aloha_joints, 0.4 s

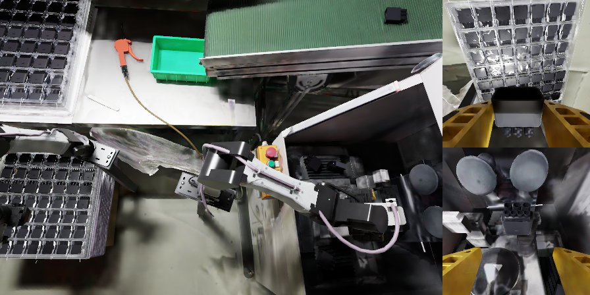R joints -90 88 72 -14 -19 -10, 54 -694 256, 33 -82 -47, -93 -36 -2, 80. L joints 158 113 56 -30 9 -36, -290 372 -49, 0 16 -99, -24 96 15, 50. Camera -161 -247 956, 34 2 -94, 32 -94 10
[2.762, 1.975, 0.986, -0.530, 0.156, -0.627, 0.53, -1.570, 1.535, 1.255, -0.243, -0.328, -0.167, 0.85]

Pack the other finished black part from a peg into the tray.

[2.824, 2.183, 1.061, -0.422, 0.084, -0.592, 0.09, -1.561, 1.556, 1.302, -0.240, -0.320, -0.163, 0.85]
